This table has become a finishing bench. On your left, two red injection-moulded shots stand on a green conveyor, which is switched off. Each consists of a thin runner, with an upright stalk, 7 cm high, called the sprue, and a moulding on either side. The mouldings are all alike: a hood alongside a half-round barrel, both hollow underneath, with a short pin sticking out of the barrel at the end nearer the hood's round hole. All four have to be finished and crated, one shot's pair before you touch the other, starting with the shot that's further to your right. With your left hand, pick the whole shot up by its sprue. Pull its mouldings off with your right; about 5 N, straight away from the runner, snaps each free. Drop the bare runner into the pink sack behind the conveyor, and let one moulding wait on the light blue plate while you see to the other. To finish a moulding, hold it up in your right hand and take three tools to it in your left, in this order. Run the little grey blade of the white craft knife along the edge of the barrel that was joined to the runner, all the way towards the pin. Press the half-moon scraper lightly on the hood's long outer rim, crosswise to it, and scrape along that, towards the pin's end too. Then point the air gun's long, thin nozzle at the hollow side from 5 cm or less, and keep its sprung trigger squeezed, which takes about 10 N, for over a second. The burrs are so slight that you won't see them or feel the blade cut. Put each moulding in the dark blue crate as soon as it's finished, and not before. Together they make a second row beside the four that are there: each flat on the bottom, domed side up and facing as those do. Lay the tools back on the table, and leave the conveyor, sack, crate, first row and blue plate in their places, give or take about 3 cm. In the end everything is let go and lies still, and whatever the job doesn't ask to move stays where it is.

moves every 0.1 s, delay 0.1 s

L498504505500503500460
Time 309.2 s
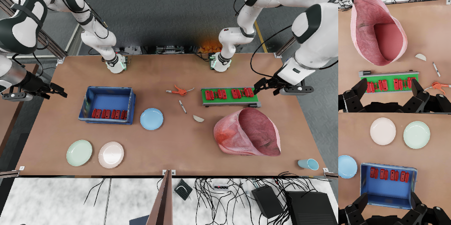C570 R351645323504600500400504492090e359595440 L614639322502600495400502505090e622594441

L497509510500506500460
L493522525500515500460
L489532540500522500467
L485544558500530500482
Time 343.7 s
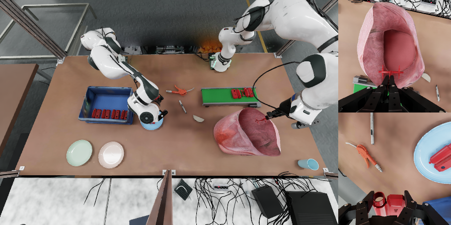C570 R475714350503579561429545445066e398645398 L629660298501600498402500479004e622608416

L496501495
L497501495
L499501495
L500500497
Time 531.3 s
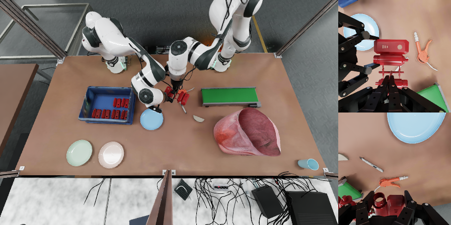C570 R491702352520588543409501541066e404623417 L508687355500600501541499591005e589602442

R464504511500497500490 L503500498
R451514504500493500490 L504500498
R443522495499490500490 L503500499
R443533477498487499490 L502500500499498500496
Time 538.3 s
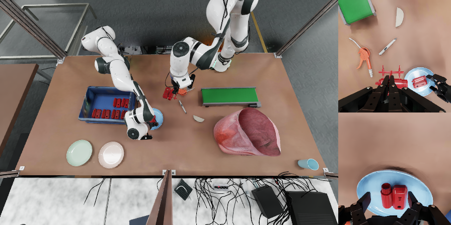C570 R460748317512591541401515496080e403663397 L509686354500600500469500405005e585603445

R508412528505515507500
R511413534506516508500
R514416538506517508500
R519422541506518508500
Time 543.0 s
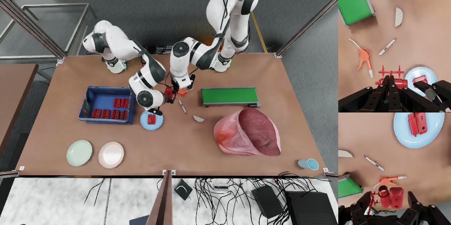C570 R491693345518588544406502533080e411635413 L509687354500600500466500406005e585603445

R499511519501513502500 L500499499500515500496
R497512524502515502500 L500499499500516500496
R497513524502516502500 L500499500500513500496
R497514523502515502500 L500499500500510499496
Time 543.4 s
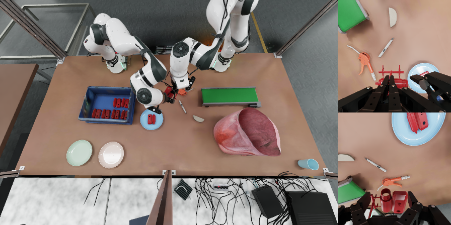C570 R492697348522588542409502542080e412629420 L509687353500600500453500412005e585604445

R498512518502512502500 L500499501500506499496
R498510514502509502500 L500499501500503500496
R499506508501506501500
R500503503500504501500
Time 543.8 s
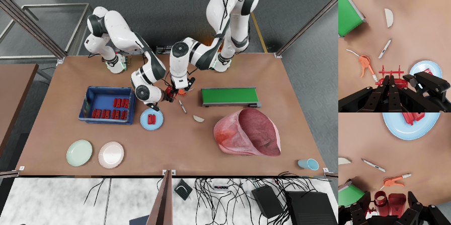C570 R492701353525588541414501551080e412622427 L509687353500600499447499415005e585604445

R501499500500503501500
R502496499
R502495498
R502495498
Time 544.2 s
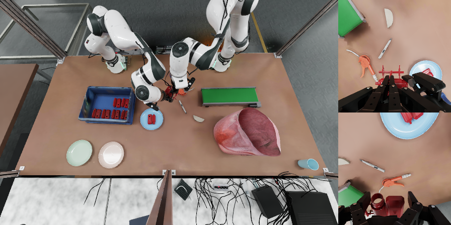C570 R492703354525588541414501552080e412621428 L509687353500600499447499415005e585604445

R502495498
R502496498
R502497499
R502499499
hold
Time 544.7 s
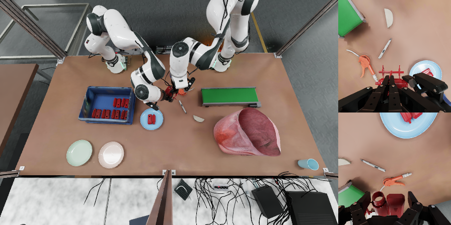C570 R492701354526588540415500553080e411621428 L509687353500600499447499415005e585604445

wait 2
R500501498
R500501498
R500501498
R500501498
R500501498
R499501498
R499502498
R499502499
R499502499
R499502499
R499502499
R499501499
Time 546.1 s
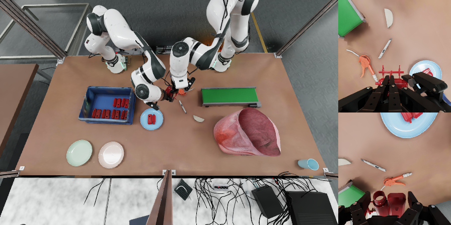C570 R493701354526588540415500553080e411621428 L509686353500600499447499415005e585603445

hold
hold
hold
hold
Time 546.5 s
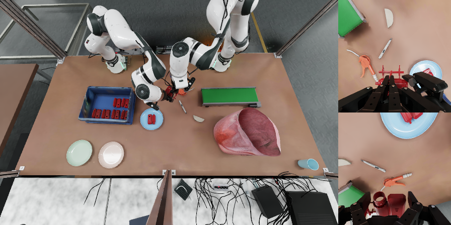C570 R492701354525588540415500553080e412621428 L509687353500600499447500415005e585603445

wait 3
R500500501500500500460
R500500501500500500460
R500500501500500500460
R500500501500500500460
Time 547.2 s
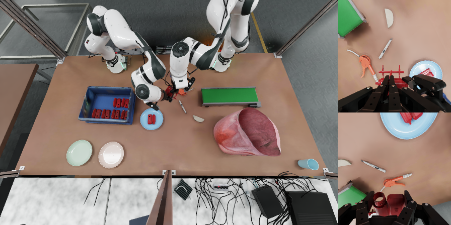C570 R492702354525588540415500553066e412621428 L509687353500600499447500415004e585603445

R500500501500500500460
R500500501500500500460
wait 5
R499500502
R497500503
R495500504
R493500506
R490500508
R486500510
R483500512
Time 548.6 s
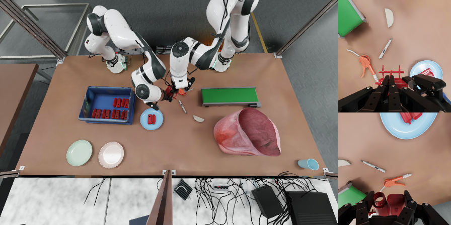C570 R492702354525588540415500553066e411620428 L509687354500600500447500415004e585603445

R477500515500498498490 L503495496500501500496
R472501518500495497490 L506490494
R467504520501485494490 L519480484500504499496
R466505519501478490490 L530470477500507499496
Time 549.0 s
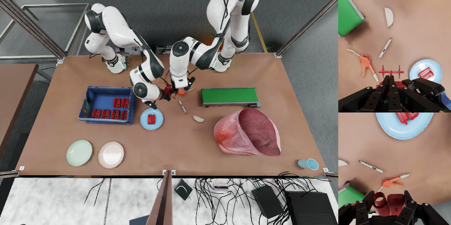C570 R487702357524588541413500550066e410618430 L510685353499600500446500416005e587603444

R471506514501469485490 L546463465500511499496
R473507508502462482490 L558460457499513499496
R478508500502459480490 L566465452499515498496
R483512492502457480490 L570470450499515497496
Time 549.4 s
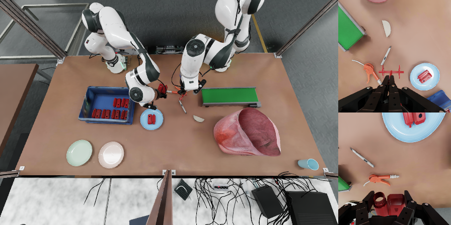C570 R479705360521585549403514518066e408618427 L526674342498600501436499423005e592601442

R489515484501456481490 L570476450499515497496
R494518479501455482490 L570480449498515497496
R497520477501456482490 L569483449498515497496
R499520476500457482490 L569485449499516496496
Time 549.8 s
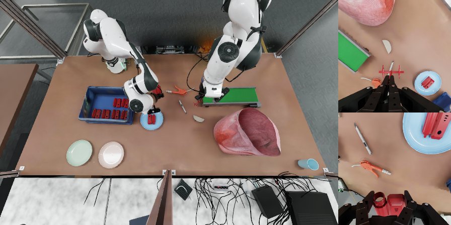C570 R475709356513580558408532476066e408627417 L549666328497600500425498434005e597601437

R500517478500463485490 L569488449499516496496
R500513481500470487490 L568491447499515496496
R501507486500479491490 L567495445500515496496
R501503490500486494490 L567498444500515496496
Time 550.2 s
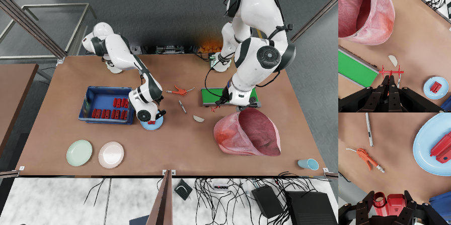C570 R475714351505579561424543451066e409641408 L574660315497600499416497446005e602602430

R501500494500491496490 L568500443500515496496e503535444
R500498497500494497490 L568502443500515496496e508540440
R500498499500495497490 L568504446500516496496
R499498500501496497490 L570506447501516497496
